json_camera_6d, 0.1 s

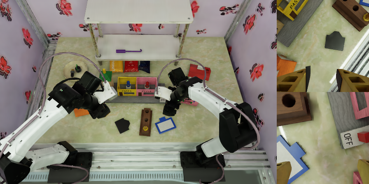R 143 59 964, -30 36 88, 25 -86 44, 81. L -146 65 819, 33 23 91, 59 71 -39, 34. Camera 952, 0 -49 -87
{"right": {"position": [0.143, 0.059, 0.964], "rotation": [-0.921, -0.352, -0.165, 0.251, -0.863, 0.439], "gripper": 0.081}, "left": {"position": [-0.146, 0.065, 0.819], "rotation": [0.739, -0.666, -0.095, 0.587, 0.708, -0.393], "gripper": 0.034}}

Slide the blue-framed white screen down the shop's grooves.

{"right": {"position": [0.153, 0.091, 0.949], "rotation": [-0.938, -0.140, -0.316, -0.033, -0.873, 0.486], "gripper": 0.081}, "left": {"position": [-0.146, 0.065, 0.819], "rotation": [0.740, -0.666, -0.096, 0.587, 0.708, -0.393], "gripper": 0.034}}
